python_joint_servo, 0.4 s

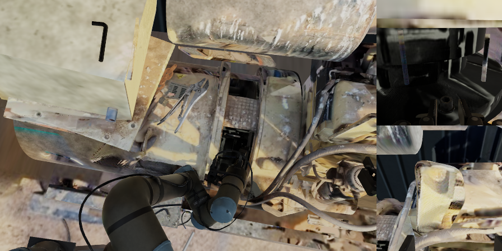R joints -57 -35 -133 -50 64 19, 379 -483 1336, 85 0 -53, 0 -100 1, 88. L joints -143 -148 -93 21 119 -121, 482 -210 890, 81 -22 -54, 56 1 83, 29. Camera 146 -41 2064, 34 4 -94, 13 -99 0
right.servo_j([-1.000, -0.617, -2.317, -0.874, 1.110, 0.326])
right.gripper.move(0.088)
left.servo_j([-2.491, -2.585, -1.616, 0.375, 2.073, -2.118])
left.gripper.move(0.029)

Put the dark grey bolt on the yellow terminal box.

left.servo_j([-2.480, -2.606, -1.589, 0.372, 2.065, -2.111])
